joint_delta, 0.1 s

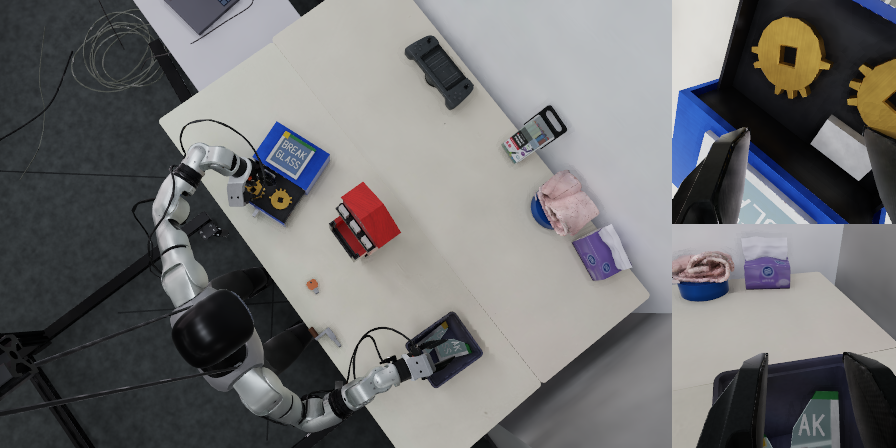R joints -18 -40 -18 -9 39 33 -11, 378 -330 170, 96 -25 -13, -25 -97 0, 34. L joints -32 71 -10 36 14 -69 -65, 270 269 82, 27 -40 -88, -65 59 -47, 55. Camera 229 -99 1504, 9 12 -99, 80 -60 0

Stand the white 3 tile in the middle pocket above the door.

R500500500500500500500501 L375477435590562419439501
